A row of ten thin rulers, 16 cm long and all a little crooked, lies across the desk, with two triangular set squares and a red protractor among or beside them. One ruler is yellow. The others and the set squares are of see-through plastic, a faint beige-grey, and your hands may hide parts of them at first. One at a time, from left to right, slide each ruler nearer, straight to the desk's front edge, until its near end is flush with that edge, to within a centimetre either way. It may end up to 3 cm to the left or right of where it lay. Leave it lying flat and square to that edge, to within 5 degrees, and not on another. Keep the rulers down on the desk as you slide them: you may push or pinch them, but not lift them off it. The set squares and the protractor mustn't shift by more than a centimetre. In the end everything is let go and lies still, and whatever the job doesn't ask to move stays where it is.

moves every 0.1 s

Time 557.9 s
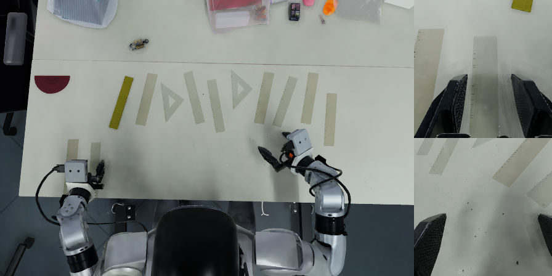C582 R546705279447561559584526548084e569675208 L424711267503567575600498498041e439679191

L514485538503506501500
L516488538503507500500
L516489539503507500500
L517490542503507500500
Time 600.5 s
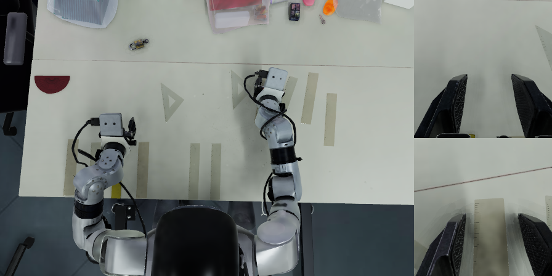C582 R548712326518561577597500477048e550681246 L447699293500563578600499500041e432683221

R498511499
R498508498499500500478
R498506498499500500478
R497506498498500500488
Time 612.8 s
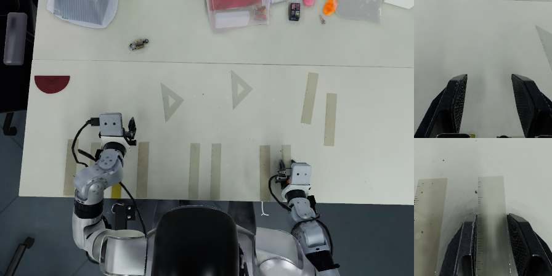C582 R560714265501561579600501498027e565663188 L447699293500563578600499500041e432683221

R502506492497501499500
R502506492496501499500
R502506492496501499500
R501506492497500500500
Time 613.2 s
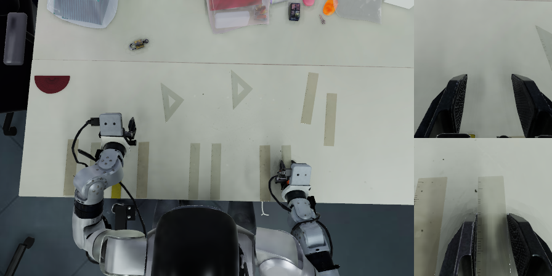C582 R560714265501561579600501498027e565663187 L447699293500563578600499500041e432683221

R501505494
R501505495
R501505496
R501505496
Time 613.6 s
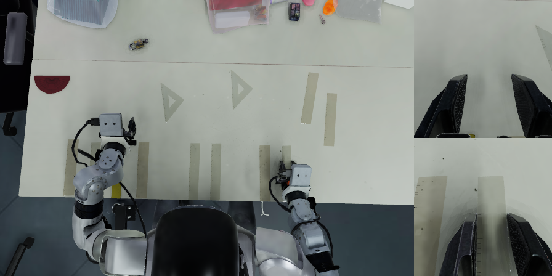C582 R560714265501561579600501498027e565663187 L447699293500563578600499500041e432683221

R501504496497501499516
R501504496497501499516
R502497499497501499510
R503490502
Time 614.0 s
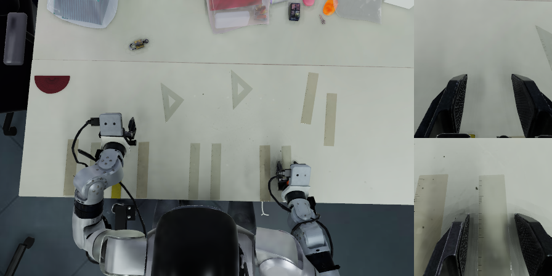C582 R560714264502564577600500498041e566663188 L447699293500563578600499500041e432683221

R505487510499501500507
R506485520501502501507
R509482533504503501500
R513482539503504501500
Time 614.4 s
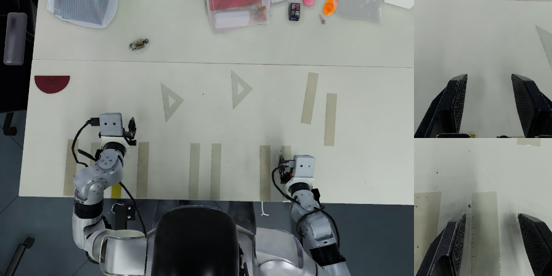C582 R562711270503566575600500496048e569663193 L447699293500563578600499500041e432683221

R513486532502504501500
R514488533502505501500
R515489537503505500500
R515488540503505500500
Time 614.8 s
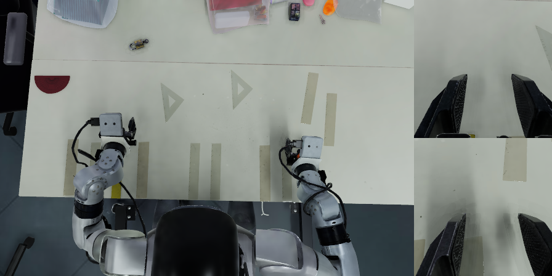C582 R567708282506566575600500492048e573667204 L447699293500563578600499500041e432683221

R516493538501505500500
R517494539501506501500
R517496537501506501500
R516497536502505500500
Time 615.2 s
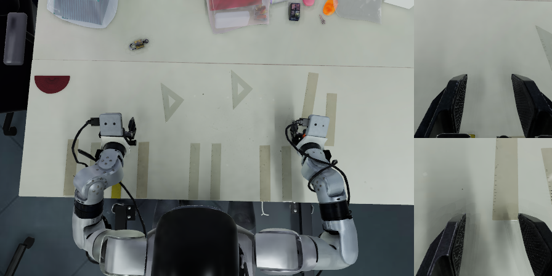C582 R571709294510567574599500486048e574669216 L447699293500563578600499500041e432683221

R516496535502505500500
R515496533503504499500
R513495528503504499500
R510494524503503500500
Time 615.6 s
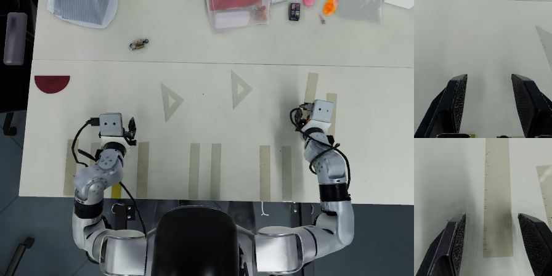C582 R575710302513568572598500482048e573670225 L447699293500563578600499500041e432683221

R508492522504502500500
R507490521505502500500
R506490519505502499500
R505488518505501500500
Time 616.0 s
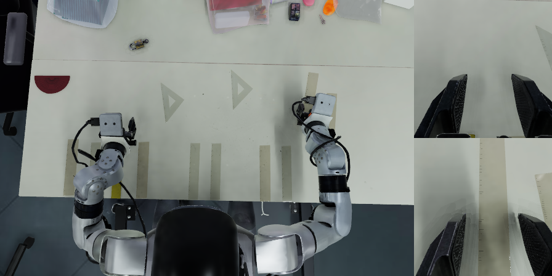C582 R577712306514569571598500480048e572671229 L447699293500563578600499500041e432683221

R504487518505501500500
R504487518506501500500
R504486518506501500500
R502486515506501500500
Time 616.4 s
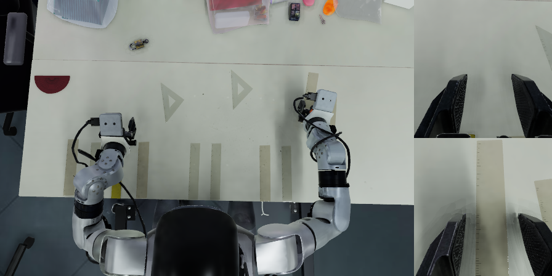C582 R578712308515569570598500480048e572671232 L447699293500563578600499500041e432683221

R501485514506501500500
R500485512506500500500
R501485512506500499500
R501484512506500499500
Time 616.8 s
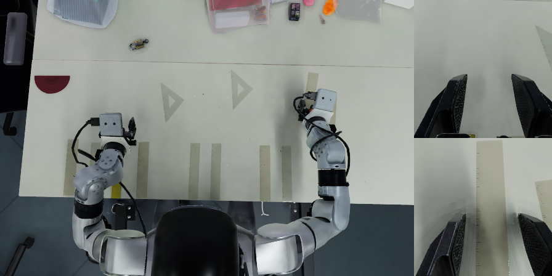C582 R578712309515569571598500479048e571671232 L447699293500563578600499500041e432683221

R501484512506500499500
R501487509505500500500
R502491506504501500500
R501494504
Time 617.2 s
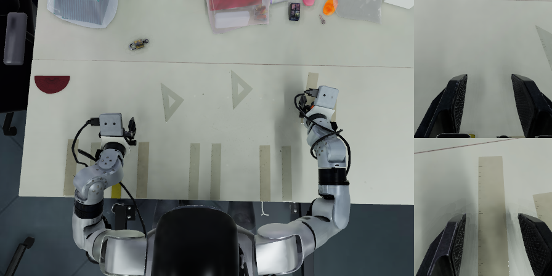C582 R578710311515567573598500479048e571670233 L447699293500563578600499500041e432683221

R501496503
hold
hold
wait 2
R500507500
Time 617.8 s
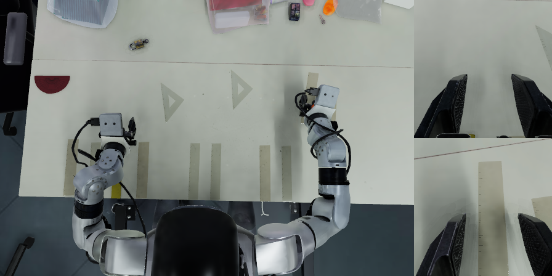C582 R578709312516565574598501479048e571670233 L447699293500563578600499500041e432683221

R501514500
R500519500
R499521499
R498515499
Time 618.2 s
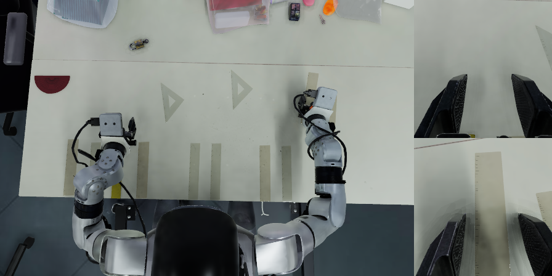C582 R579714312516565574598501478048e570672233 L447699293500563578600499500041e432683221

R499510499
R498507499499498500478
R497507498498498500478
R496507497498498501488
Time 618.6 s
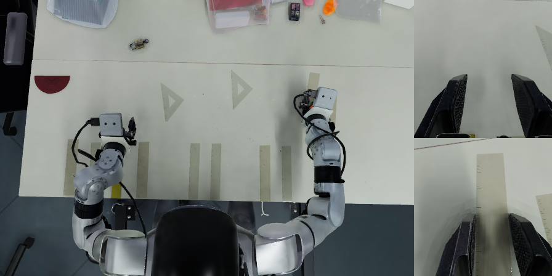C582 R580714313517564575598500478030e570672234 L447699293500563578600499500041e432683221

R496507496
R496507496
R497507496
R497506491
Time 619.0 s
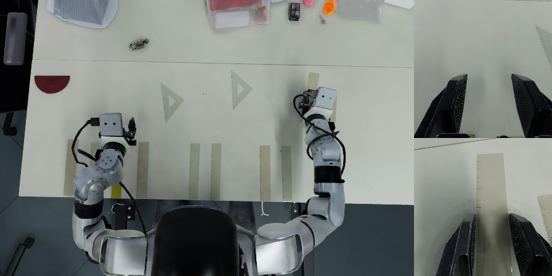C582 R579714313516563576598500479030e570672233 L447699293500563578600499500041e432683221

R497506486497498501500
R498506474497497500500
R499505466498497501500
R499505459498497501500
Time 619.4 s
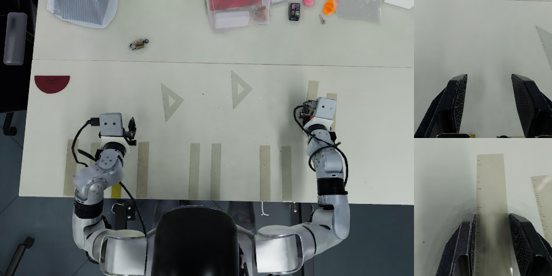C582 R579714305514563577599500483030e572672225 L447699293500563578600499500041e432683221

R498505457498497501500
R497505465497497501500
R497504466498497501500
R498505461497497502500
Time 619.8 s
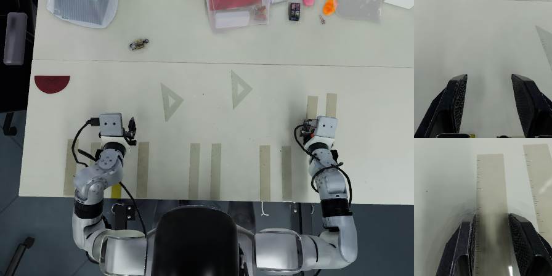C582 R579714293511563577599500487030e574669214 L447699293500563578600499500041e432683221

R499503466498497501500
R500503466498497501500
R501505462498497501500
R502505465497497500500
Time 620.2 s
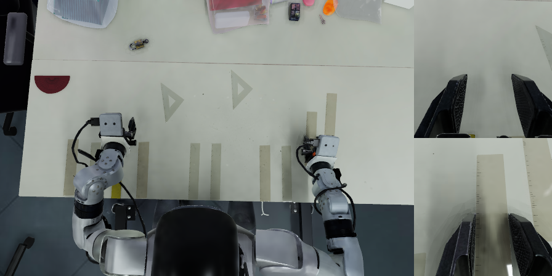C582 R578714281506562578600501491030e574664203 L447699293500563578600499500041e432683221

R501505464497497500500
R501505460497497500500
R502505464498498500500
R502505467
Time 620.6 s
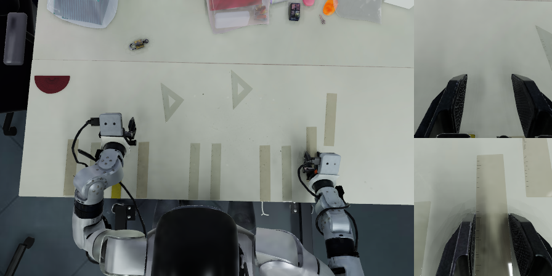C582 R578714271503562578600501495030e572660195 L447699293500563578600499500041e432683221

R502505469
R503506469497500499500
R503506474497500499500
R503506479497500499500
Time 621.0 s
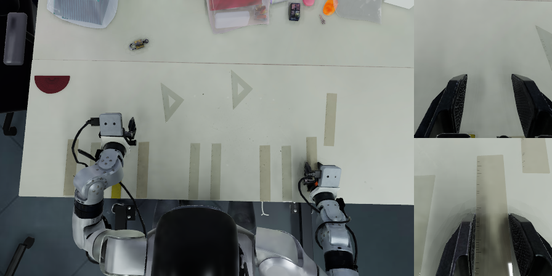C582 R578714263502562579600501497030e569658189 L447699293500563578600499500041e432683221

R503506480496501500500
R503506481496502500500
R503506481496502500500
R503507482496502500500
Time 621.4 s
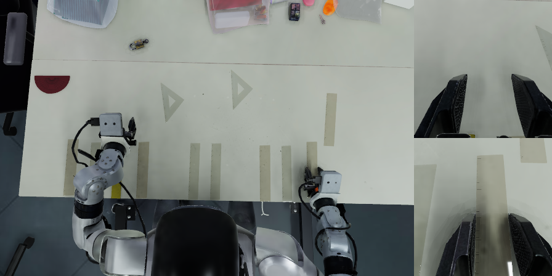C582 R578714260502562579600501497030e568656187 L447699293500563578600499500041e432683221

R503507482496501500500
R503507482496502500500
R504507482496502500500
R504507485496502499500
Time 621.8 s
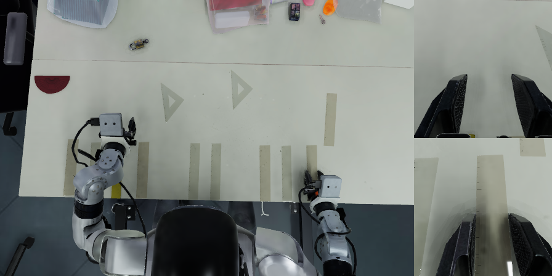C582 R578714258502561579600501497030e567656185 L447699293500563578600499500041e432683221

R504507487496502499500
R504507489495502500500
R503507489495502500500
R503507489495502500500e496500496
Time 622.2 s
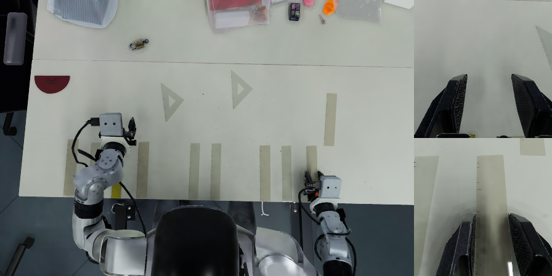C582 R578714257502561579600500497030e567656185 L447699293500563578600499500041e432683221

R503506490496502500500e496500496
R504506490496502500500
R503506491496502500500
R503506491496502500500
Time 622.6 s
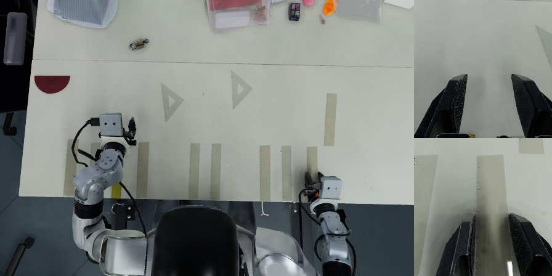C582 R578714257502562579600501497030e566656185 L447699293500563578600499500041e432683221

R502506492497501500500
R502505493497501500500
R502505493497501500516
R502504493497501500516
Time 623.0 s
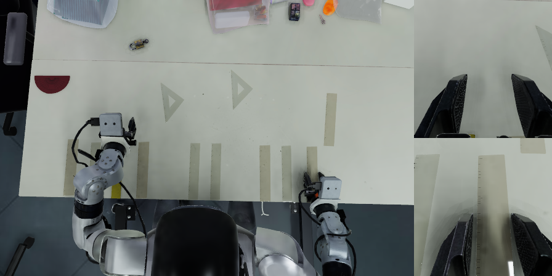C582 R578714257501562579600501498039e566656185 L447699293500563578600499500041e432683221

R503497496497502500510
R503489501498502500500
R505487508498502500500
R506485518
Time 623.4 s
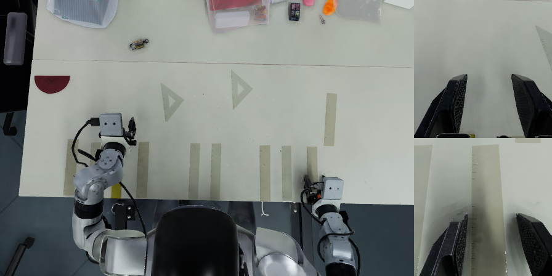C582 R579714255503567574600500495045e568653185 L447699293500563578600499500041e432683221

R510481532504502500500
R513480539504503500500
R511484531504503500500
R513488531503503500500
